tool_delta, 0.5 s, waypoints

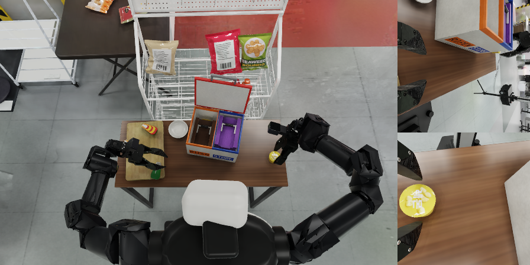R 351 1294 396, -28 93 -22, 19 28 94, 71. L -172 1251 363, 86 50 -13, -15 0 -99, 47. Camera 1347, -1 93 38, 100 1 0

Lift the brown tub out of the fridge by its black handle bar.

R544483431501501500495 L500500500500500500499
